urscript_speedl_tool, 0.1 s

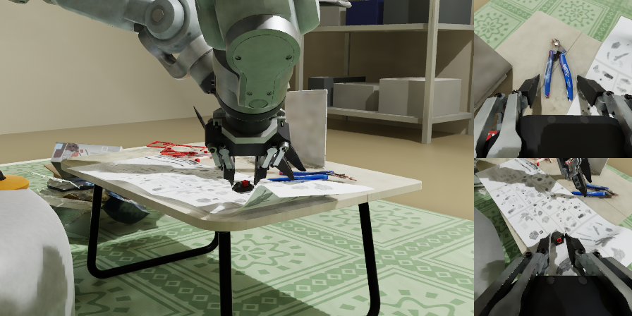R 9 163 727, -3 67 74, 100 -1 4, 25. L 88 184 893, 62 76 -22, -33 -1 -95, 65. Camera 198, 0 18 98, 100 0 0

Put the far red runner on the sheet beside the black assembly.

speedl(in_tool([0.000, 0.000, 0.000, 0.00, 0.00, 0.00]), a=5) # right
rq_move(255) # right
speedl(in_tool([0.068, -0.030, -0.124, 0.02, 0.01, 0.06]), a=5) # left
rq_move(72) # left
